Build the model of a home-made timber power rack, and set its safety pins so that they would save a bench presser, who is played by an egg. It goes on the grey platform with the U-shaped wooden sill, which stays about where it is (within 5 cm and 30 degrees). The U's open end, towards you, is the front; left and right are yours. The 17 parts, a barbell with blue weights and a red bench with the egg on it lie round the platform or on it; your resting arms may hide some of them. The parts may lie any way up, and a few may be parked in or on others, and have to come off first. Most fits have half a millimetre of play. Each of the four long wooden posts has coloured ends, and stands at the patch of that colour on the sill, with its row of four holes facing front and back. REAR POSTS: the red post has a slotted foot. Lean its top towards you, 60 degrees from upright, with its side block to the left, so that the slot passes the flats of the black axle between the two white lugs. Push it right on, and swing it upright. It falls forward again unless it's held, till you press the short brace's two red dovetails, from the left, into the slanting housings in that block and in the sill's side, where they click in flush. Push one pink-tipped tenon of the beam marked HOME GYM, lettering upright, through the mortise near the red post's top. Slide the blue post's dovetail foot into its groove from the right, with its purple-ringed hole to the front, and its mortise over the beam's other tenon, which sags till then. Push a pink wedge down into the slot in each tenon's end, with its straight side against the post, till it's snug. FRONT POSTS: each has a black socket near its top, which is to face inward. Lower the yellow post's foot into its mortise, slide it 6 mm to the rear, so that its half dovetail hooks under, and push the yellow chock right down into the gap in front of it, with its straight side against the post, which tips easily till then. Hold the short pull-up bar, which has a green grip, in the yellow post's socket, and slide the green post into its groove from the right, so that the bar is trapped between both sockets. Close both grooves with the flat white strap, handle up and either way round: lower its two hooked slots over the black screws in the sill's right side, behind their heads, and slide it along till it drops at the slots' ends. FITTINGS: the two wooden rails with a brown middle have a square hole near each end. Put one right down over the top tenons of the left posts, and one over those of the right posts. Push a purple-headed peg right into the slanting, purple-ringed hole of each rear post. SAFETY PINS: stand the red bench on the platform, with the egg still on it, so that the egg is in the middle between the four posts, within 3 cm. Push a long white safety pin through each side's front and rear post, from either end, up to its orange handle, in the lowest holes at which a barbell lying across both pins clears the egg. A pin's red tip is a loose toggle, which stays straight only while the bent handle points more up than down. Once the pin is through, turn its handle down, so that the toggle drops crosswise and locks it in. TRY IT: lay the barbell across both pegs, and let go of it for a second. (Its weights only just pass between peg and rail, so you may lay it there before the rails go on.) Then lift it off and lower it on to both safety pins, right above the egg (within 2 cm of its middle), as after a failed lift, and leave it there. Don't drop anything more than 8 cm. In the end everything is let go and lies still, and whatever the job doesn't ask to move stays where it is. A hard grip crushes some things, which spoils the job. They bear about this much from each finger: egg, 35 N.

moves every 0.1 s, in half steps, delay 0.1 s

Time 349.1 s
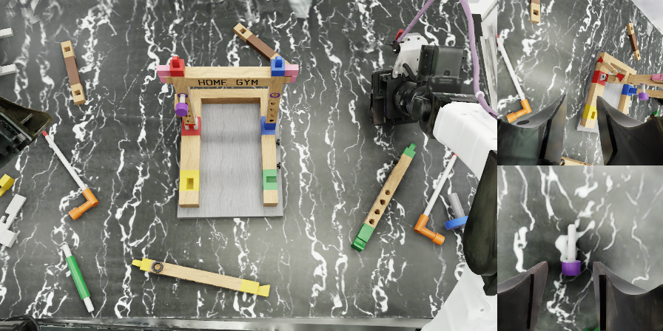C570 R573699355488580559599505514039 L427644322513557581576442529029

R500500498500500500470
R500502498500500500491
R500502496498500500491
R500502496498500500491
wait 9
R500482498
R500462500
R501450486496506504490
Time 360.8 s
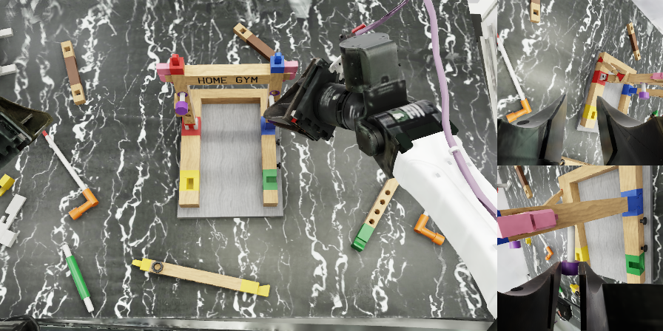C570 R513658332447566553569570481018 L427644322513557581576442529029

R511484515504506498490
R511486515504506498490
R511486515504506498490
R509486514506506498490
R509486514506506500490
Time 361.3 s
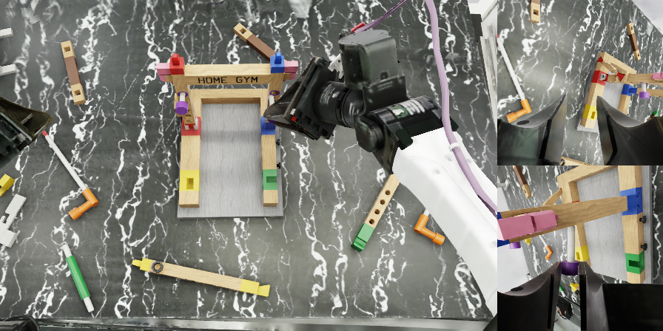C570 R513658332447567552569569480018 L427644322513557581576442529029

R509486514508506500490
R509486514508506500490
R504490504506504500490
R502494494504500502490
R502494494
R503486484
R505478476504502500490
R505480476
R503480476
R501488480
R495500480498496502490
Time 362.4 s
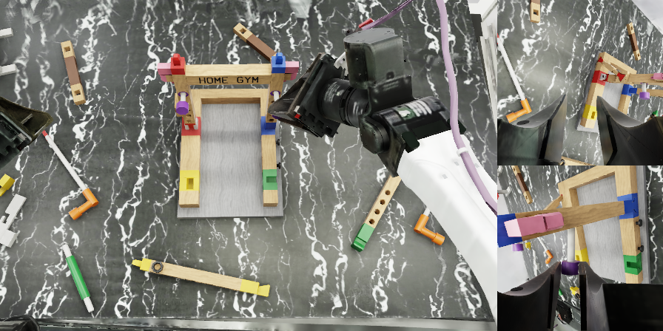C570 R515655332450567555570569480018 L427644322513557581576442529029

R493500482496496504490
R493500482496496504490
R493498480498496504490
R493498480498496504490
R493500480496496504490
R493500482496496504490
R493500482498496502490
R495500482498496502490
R495500482496496502490
R493500484496496502490
R493500486496496502490
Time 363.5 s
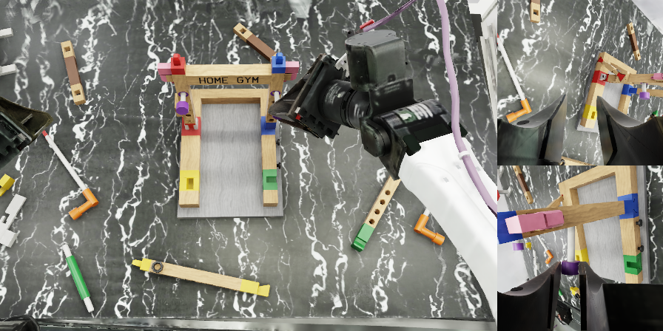C570 R515655332450566556569569481018 L427644322513557581576442529029

R493502486494496502490
R493502486496496502490
R493502488494496502490
R493504488496496502490
R495504490
R496506492
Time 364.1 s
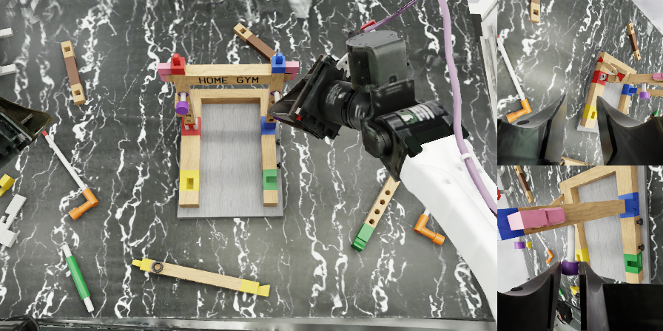C570 R515654332450565557569570481018 L427644322513557581576442529029

R496510492494496500490
R494516492492496500490
R496516492494496500490
R496516494494498498490
R498516496494498498490
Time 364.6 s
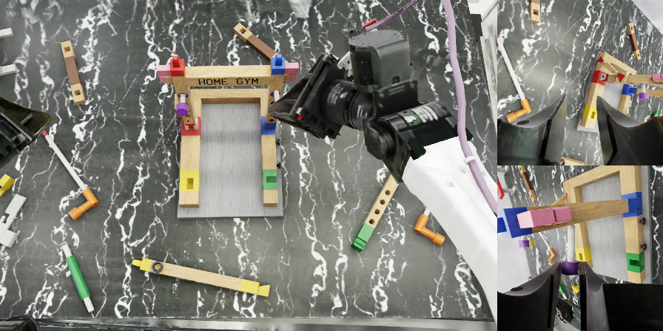C570 R515653331448564556568571482018 L427644322513557581576442529029

R498516496494500498490
R498516496494500498490
R498514498
R500510498
R500504498
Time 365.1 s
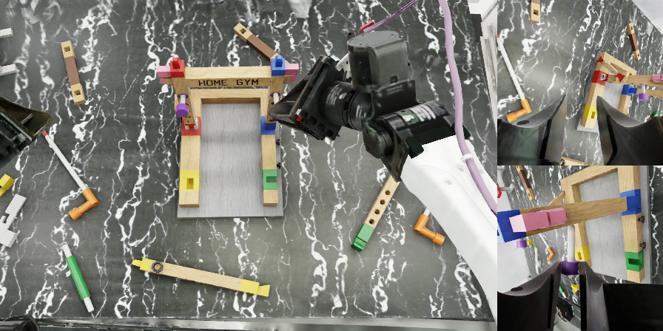C570 R515655331449566555569570480018 L427644322513557581576442529029

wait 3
R500492502504500502490
R500488502508502502490
R498492500506502502490
R496498496506502502490
R496494500508504504490
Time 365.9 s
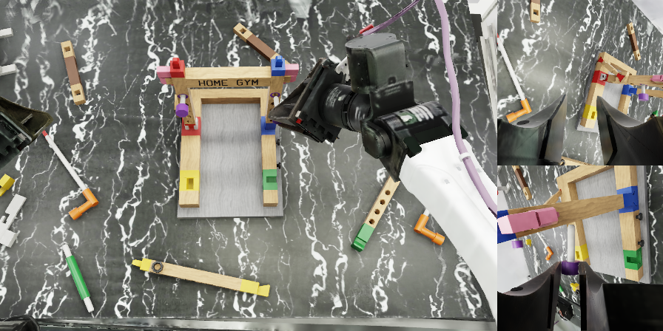C570 R515657330449567554569569479018 L427644322513557581576442529029

R496490502510502503490
R496482504512502503490
R496474508512502501490
R496474508512502501490
R498474506512502501490
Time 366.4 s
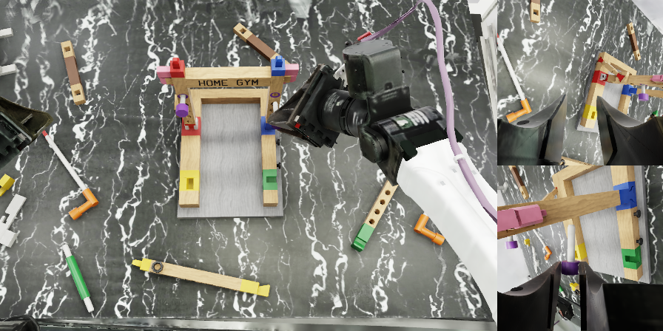C570 R515659329449568553568569477018 L427644322513557581576442529029

R498474506512502501490
R500480506510502501490
R502492504
R502504502
R502510500
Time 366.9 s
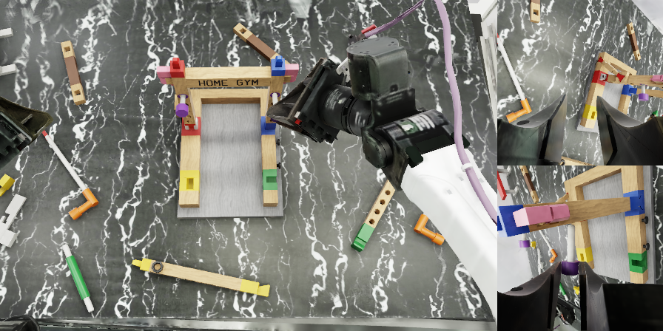C570 R514654330448563558567572482018 L427644322513557581576442529029

R500510498
R500508498
R500508498
R500506500
R500504500
R500504500
R500504500
R500504500
R502506498500500498490
R502506498
R502506498
R502506498
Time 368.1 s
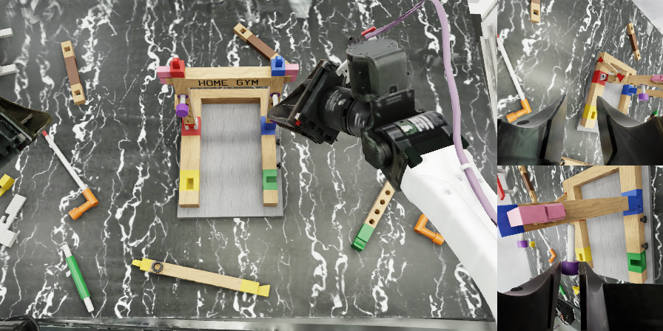C570 R514655330449564558567571481018 L427644322513557581576442529029

R500504498
R500504498
hold
hold
hold
